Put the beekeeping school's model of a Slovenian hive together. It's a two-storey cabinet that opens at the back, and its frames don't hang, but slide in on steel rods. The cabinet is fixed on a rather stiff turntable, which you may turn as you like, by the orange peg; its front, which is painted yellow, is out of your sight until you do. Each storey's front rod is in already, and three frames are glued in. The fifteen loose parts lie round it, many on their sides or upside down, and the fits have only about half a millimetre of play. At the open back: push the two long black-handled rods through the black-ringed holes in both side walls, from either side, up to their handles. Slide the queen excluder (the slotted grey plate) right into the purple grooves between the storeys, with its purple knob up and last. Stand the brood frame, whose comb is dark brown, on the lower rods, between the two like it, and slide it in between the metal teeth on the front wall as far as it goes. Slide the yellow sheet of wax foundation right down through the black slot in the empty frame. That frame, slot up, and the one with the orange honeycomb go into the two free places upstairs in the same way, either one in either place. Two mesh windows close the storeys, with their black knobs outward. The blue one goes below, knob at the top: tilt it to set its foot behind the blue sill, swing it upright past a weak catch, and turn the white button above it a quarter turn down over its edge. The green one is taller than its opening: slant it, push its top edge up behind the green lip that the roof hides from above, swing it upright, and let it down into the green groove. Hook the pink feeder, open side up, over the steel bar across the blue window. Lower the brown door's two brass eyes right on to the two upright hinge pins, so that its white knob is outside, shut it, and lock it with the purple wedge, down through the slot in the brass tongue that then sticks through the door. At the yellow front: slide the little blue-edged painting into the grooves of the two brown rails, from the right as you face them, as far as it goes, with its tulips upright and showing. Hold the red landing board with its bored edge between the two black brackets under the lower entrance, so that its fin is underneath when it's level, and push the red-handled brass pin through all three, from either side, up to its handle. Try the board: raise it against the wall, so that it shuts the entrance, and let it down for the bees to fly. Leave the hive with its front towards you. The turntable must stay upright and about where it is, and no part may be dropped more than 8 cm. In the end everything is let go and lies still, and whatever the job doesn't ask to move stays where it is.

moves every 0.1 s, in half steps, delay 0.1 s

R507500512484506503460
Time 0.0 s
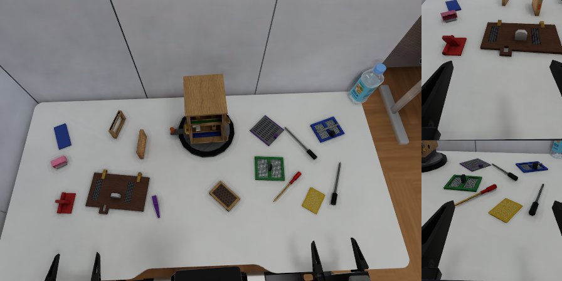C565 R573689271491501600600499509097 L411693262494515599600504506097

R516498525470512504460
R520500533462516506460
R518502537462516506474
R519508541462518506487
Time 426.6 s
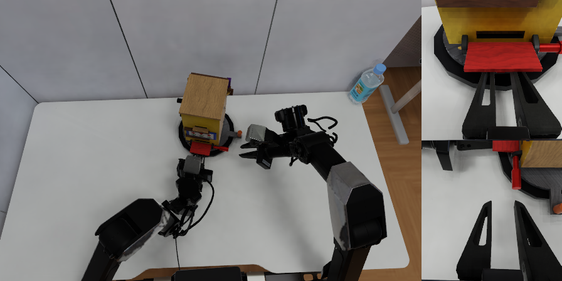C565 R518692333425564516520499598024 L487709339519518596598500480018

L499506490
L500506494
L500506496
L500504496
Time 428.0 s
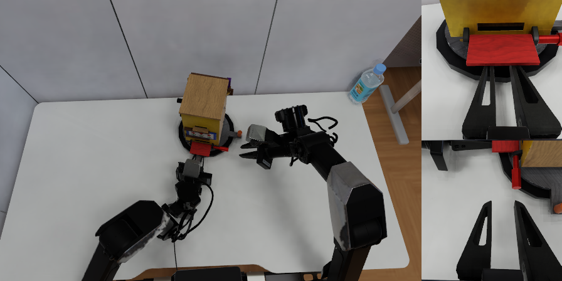C565 R518692333425564516520499598024 L487707338519519596598501481018

L499462516
L499466518
L501468522
L500472526
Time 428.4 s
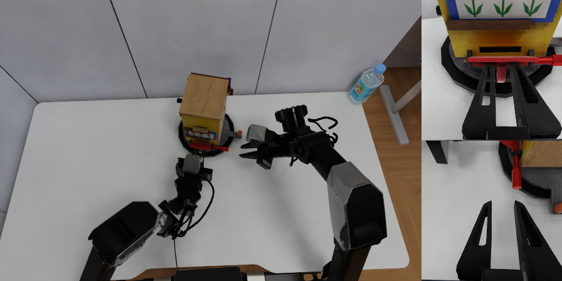C565 R518692333425564516520499598024 L488702340518518597598501481018

L500482524
L499492520
L501500518498500500500
L499502512
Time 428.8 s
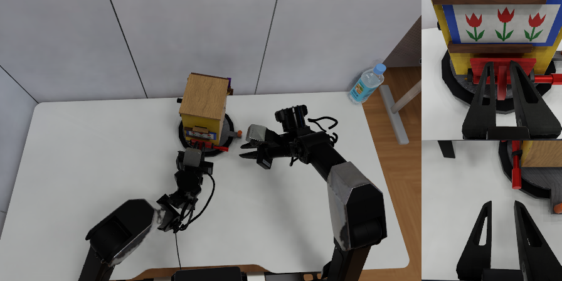C565 R518692333425564516520499598024 L488700344519517597598501481018

L501504510
L503504508
L502504506
L500502504
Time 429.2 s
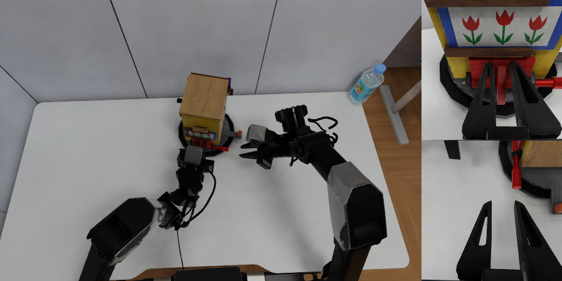C565 R518692333425564516520499598024 L489700345518517597598501481018

L498500504
hold
L498500504
hold
hold
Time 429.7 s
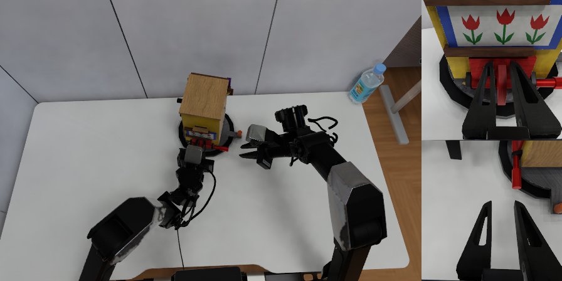C565 R518692333425564516520499598024 L488700345518518597598501481018

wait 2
L499498486
L500496472500502498500
L498502468
L498500468
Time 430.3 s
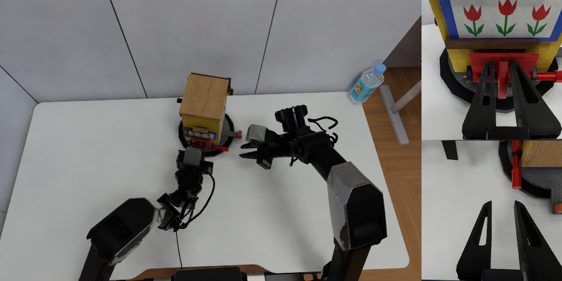C565 R518692333425564516520499598024 L488701342519518596598500480018

L498514474
L499522478
L499518486498500502500
L499524488
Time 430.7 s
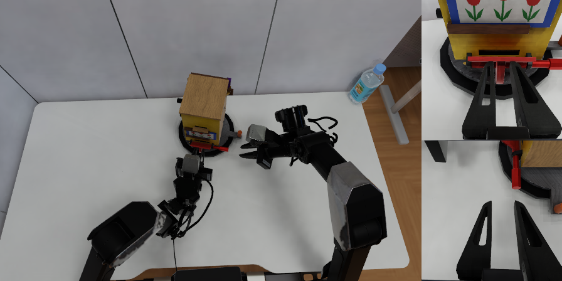C565 R518692333425564516520499598024 L488703339520517596598499480018

L501520490
L501520490
L501514492
L500512498
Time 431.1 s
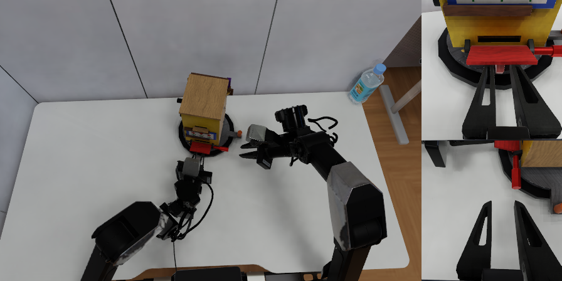C565 R518692333425564516520499598024 L487706338520518596598500480018

L500512500
L498516502
L498516502
L498512500
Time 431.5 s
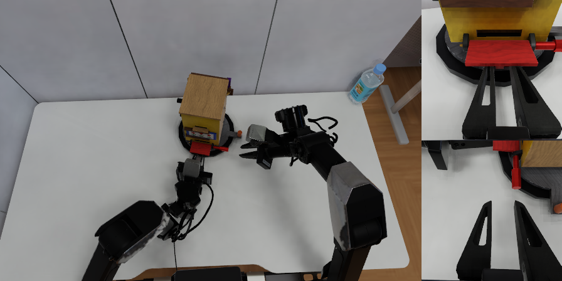C565 R518692333425564516520499598024 L488708338520518596598500480018

L498506500
hold
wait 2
L495492480502500500500
L492484461
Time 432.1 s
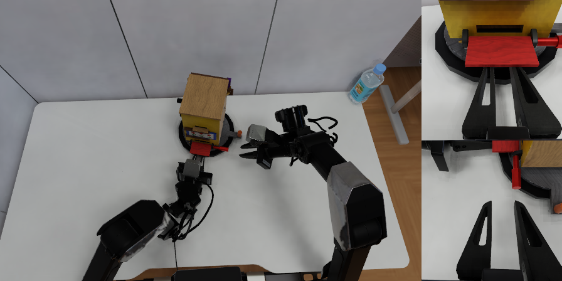C565 R518692333425564516520499598024 L487709337519518596598500480018

L487478449
L487470451504500498500
L486476465
L486482473
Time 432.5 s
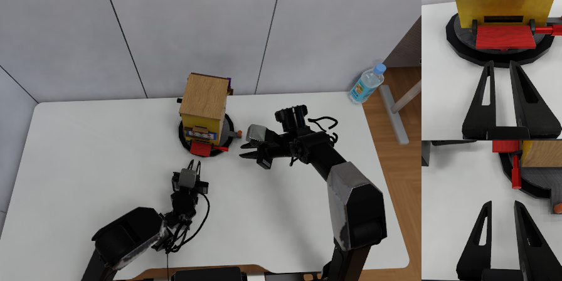C565 R518692333425564516520499598024 L484706329519517597598500481018

L483484477
L485484479
L489484483
L491486485
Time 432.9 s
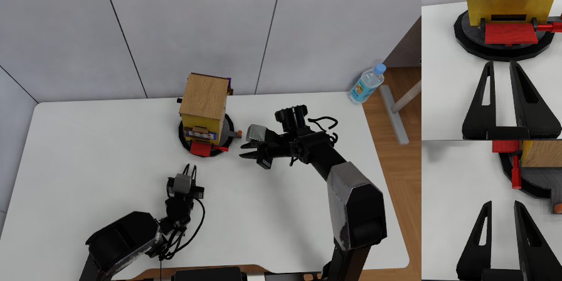C565 R518692333425564516520499598024 L481705326519518597598501481018

L491488485
L491488485
L493488486
L495490490
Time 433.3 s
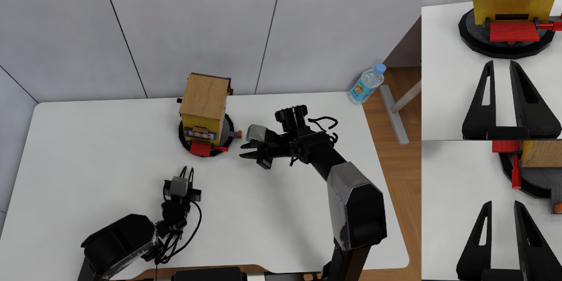C565 R518692333425564516520499598024 L479704324519518597598501481018

L498492494
L500494496
L500494496
L500496496
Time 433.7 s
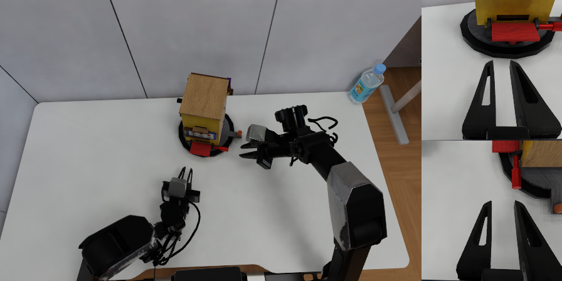C565 R518692333425564516520499598024 L479703323519517597598501481018

hold
hold
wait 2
R507510522500506502512 L474486492498498502500
R513518543500512504512 L449472485496496504500
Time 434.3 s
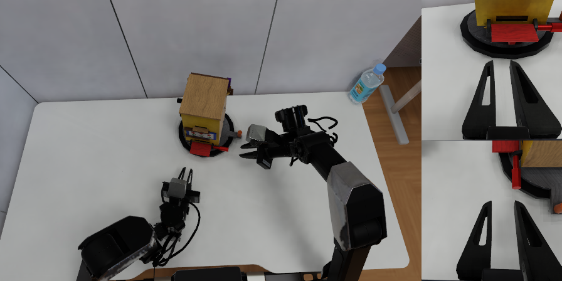C565 R518692334424563517521498598029 L478703322519518597598501481018

R519522549500512502507 L441462482498494502500
R519524549500512502500 L437454482500494502500
R518520555500512502500 L435456480498494502500
R517520551500510502500 L439458482498494502500
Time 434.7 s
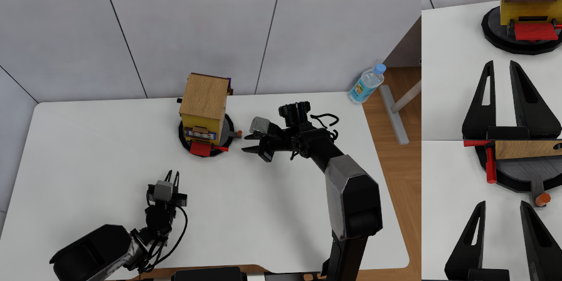C565 R522697345425562523530500596035 L465696318513522597599504485018

R519522551500512502500 L439454482500494502500
R519522553500512502500 L437454480500496502500
R517520549500512502500 L439456480500496502500
R510514531500508500500 L437454480500494502500
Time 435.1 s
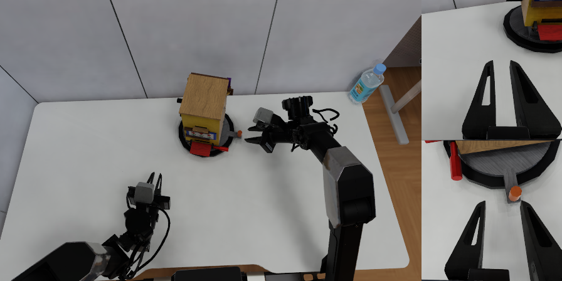C565 R525701353426561528536501593035 L455691314510524597599506488018

R503504512 L435454480500494502500
R500498504 L439454480502494500500
R500496502 L439454480502494500500
L439456480500494502500
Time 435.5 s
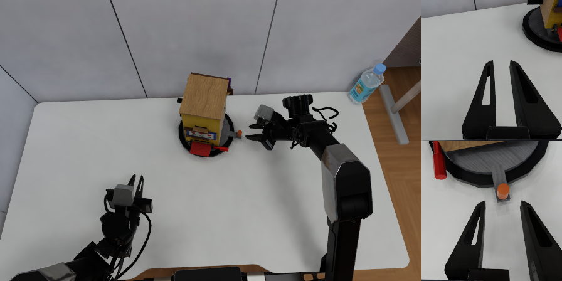C565 R526702354427562528537501593035 L444685310507527596599508491018

L441454482502494502500
L463460490504496500500
L469470490
L472476492500498500500
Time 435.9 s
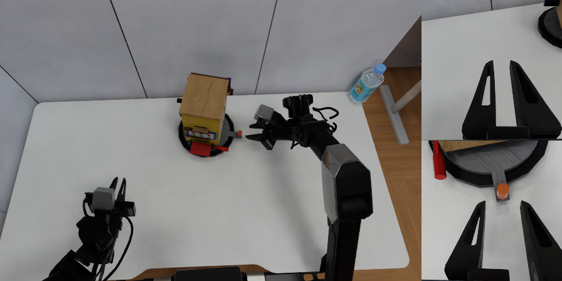C565 R526702354427562529537501593035 L435679307504528596599510493018

L468478492
L474478494502496500500
L478482495
L484486495
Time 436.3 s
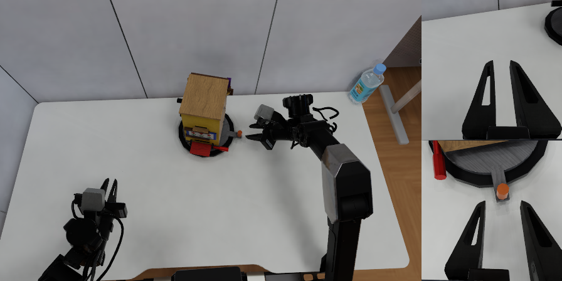C565 R526702354427562529537501593035 L430677306502528596599510495018

L486486495
L486488497500498502500
L484488497
L488490497
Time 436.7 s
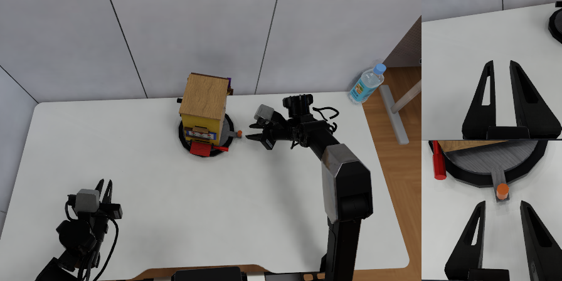C565 R526702354427562529537501593035 L428675305501528596599511496018

L492492499
L498494502
hold
hold
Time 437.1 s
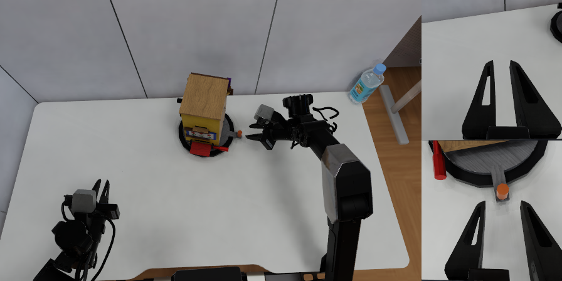C565 R526702355427562529537501593035 L427674305500528596599510496018

hold
R488520501
R480534503500498500500
R480536497
R482536499
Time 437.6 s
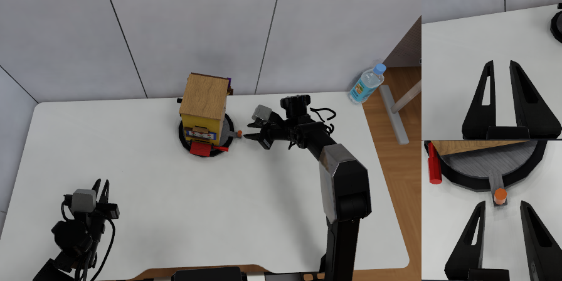C565 R523705356427561530537500593035 L427674305500528596599511496018

R484530503
R484526503
R488522499
R490516499498498500495
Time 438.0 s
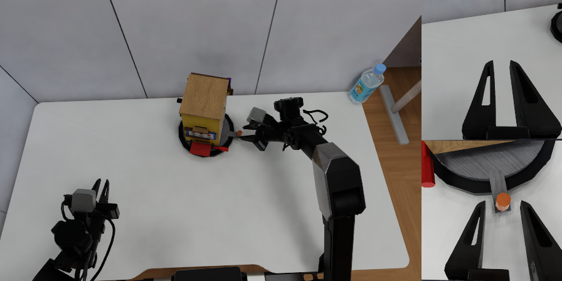C565 R521709356427561529537500593035 L427674305501528596599511496018

R488514503500498500495
R486514505500498500495
R486512505500500500495
R490510503500500500495
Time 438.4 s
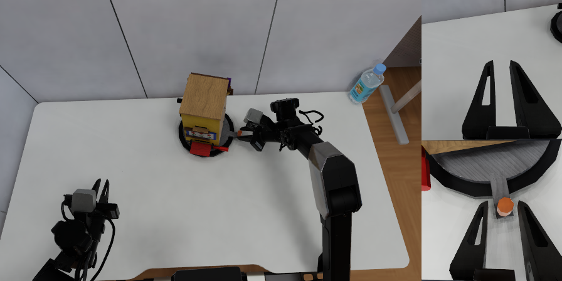C565 R519710357426561529537500593028 L427674305501528596599511496018

R496506502500500500495
R500506500498500500495
R500504500498500500495
R500504500498500500495
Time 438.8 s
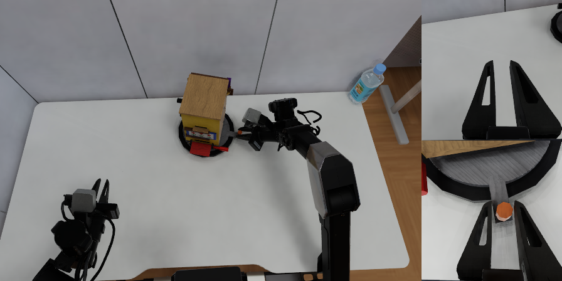C565 R518710358426561530537499593021 L427674305501528596599511496018

R500504498498500500495
R502504500500500500495
R500502500500500500495
R500500500500500500495
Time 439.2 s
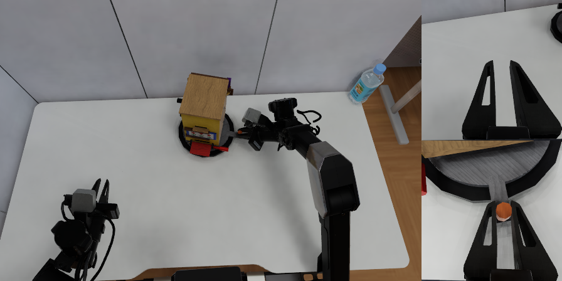C565 R518711358426561529537500593015 L427674305501528596599511496018

R500502500500500500495
R500502500500500500495
R501502510500500500495
R503502516500498500509
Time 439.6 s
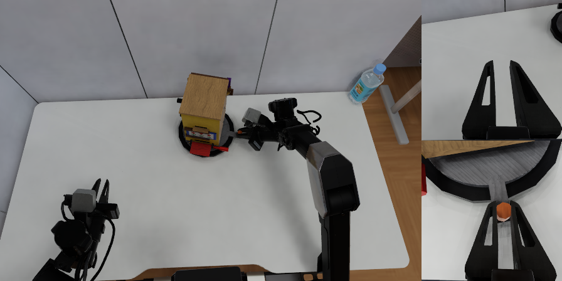C565 R518711358426561529537500593015 L427674305501528596599511496018

R503504520
R503504514
R501504512
R501504514
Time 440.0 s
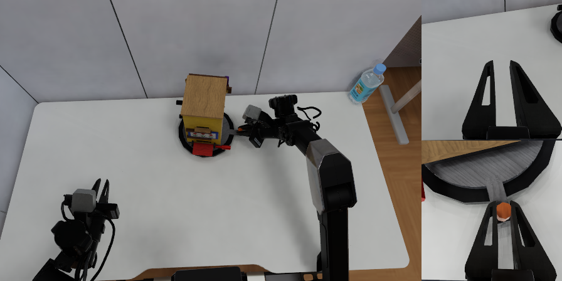C565 R519711361426561528536500593015 L427674305501528596599511496018

R501504518
R501502518
R501502514
R501504508
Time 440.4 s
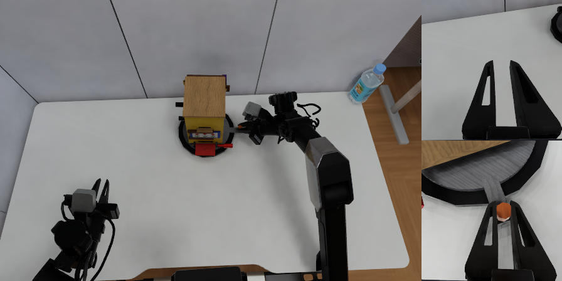C565 R519711363426561528536500593015 L427674305501528596599511496018

R500504502
hold
hold
hold
R500502502500502500517
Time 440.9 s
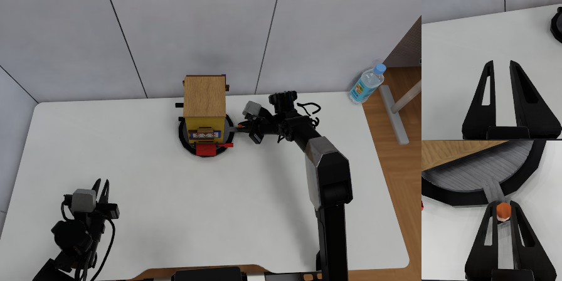C565 R519711364426561529536500593018 L427674305501528596599511496018

R500502502500502500517
R500500498500500500510
hold
hold
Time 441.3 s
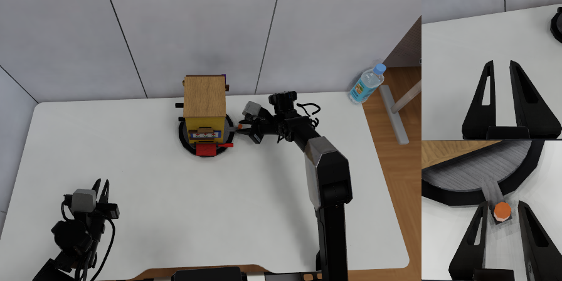C565 R519711364426561529536500593031 L427674305501528596599511496018

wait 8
R514478495
R529458490
R541446483500500500500
R545446479500500500500
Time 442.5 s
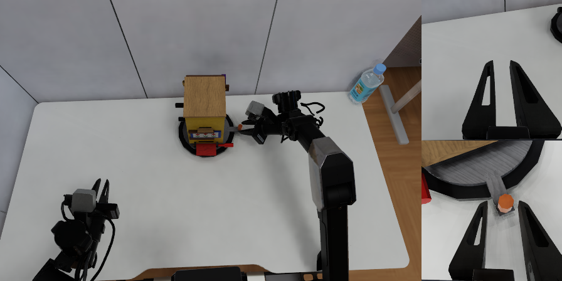C565 R524705361426562528536501593031 L427674305501528596599511496018

R538460476
R529474480
R523484481
R519490485
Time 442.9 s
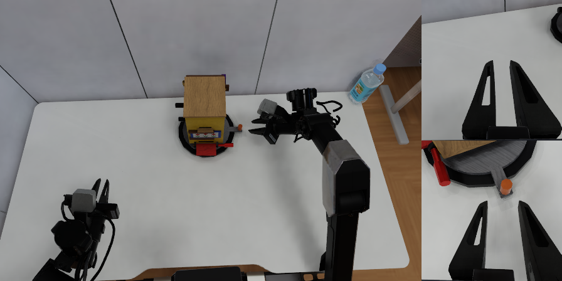C565 R529699357426561528536500593031 L427674305501528596599511496018

R517492487
R513492489
R513492491
R513492491
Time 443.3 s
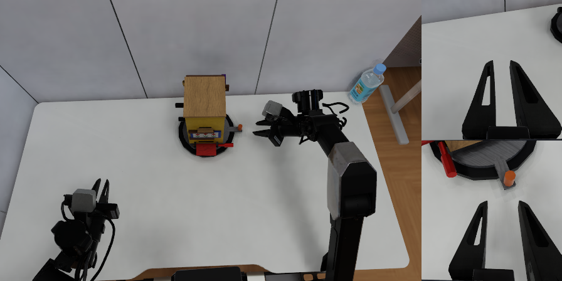C565 R532698355426562528536500593031 L427674305501528596599511496018

R513492491
R509494493
R504498496
hold
